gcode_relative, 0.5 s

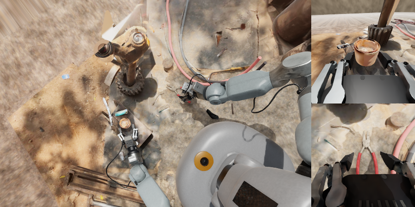R 384 -273 58, 48 10 -87, 15 -99 -3, 74. L 558 67 100, 73 -60 -32, -64 -77 -4, 62. Camera 419 -48 1307, 4 -6 -100, -84 -54 0

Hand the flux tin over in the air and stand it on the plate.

T1 G91 G1 X4.5 Y1.4 Z-16.0 A0.1 B0.0 C0.5 S74.9
T2 G91 G1 X0.9 Y1.2 Z0.9 A0.4 B-0.2 C0.1 S79.8
